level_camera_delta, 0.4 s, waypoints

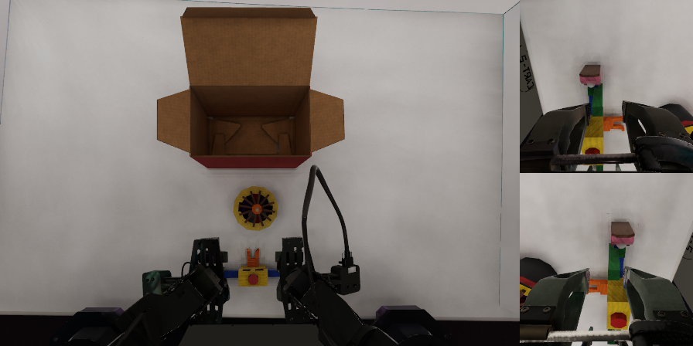R 59 785 -144, -18 98 3, 2 3 -100, 36. L -68 793 -143, 15 99 3, -2 -3 100, 39. Camera 854, 1 100 7, 100 -1 0

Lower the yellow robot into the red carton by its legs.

R515513489496501494501 L497502496499500500500
